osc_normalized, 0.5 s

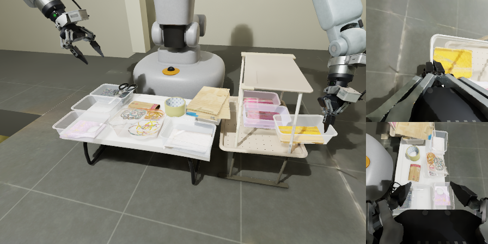R 508 -142 242, 3 57 -82, 100 3 5, 91. L 463 658 33, 51 -7 -86, 8 -99 13, 2. Camera 1086 309 450, -79 -20 -58, -24 97 -1

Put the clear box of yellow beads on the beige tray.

[0.000, 0.000, 0.000, 0.000, 0.000, 0.000, -1.00, 0.027, -0.422, -0.066, -0.066, 0.002, 0.003, 1.00]
